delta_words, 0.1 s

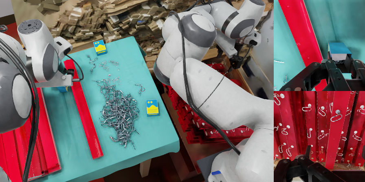R 406 1079 692, -11 98 -19, -40 14 91, 88. L -297 945 515, 1 100 0, -100 1 -5, 25. Camera 987, 0 89 46, 100 0 0

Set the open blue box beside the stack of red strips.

R right 0 L left 2 down 5 away 2 cw 1 tipleft 1 open 30
